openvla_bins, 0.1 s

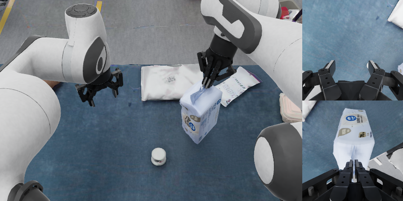R 173 -56 919, -26 79 56, 76 53 -39, 4. L -147 -8 932, 2 59 81, 88 -39 26, 66. Camera 1068, 0 -56 -83

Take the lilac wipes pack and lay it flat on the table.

119 130 126 128 136 140 0 129 124 123 121 124 116 177
